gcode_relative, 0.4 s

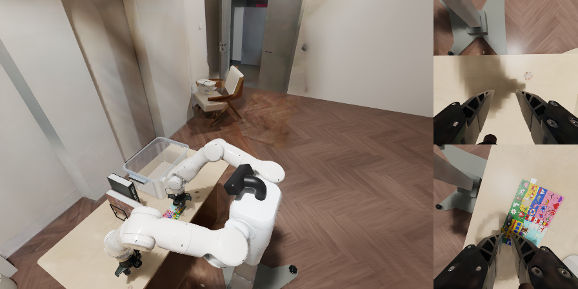R 466 -48 50, -1 -1 -100, 90 43 -1, 18. L 420 361 72, 0 0 -100, -8 100 0, 39. Camera -158 501 1169, 43 -67 -61, -84 -54 0

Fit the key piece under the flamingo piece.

T1 G91 G1 X5.8 Y38.9 Z-15.0 A0.3 B0.2 C-9.8 S14.5
T2 G91 G1 X0.0 Y0.0 Z0.0 A0.0 B0.0 C0.0 S39.6
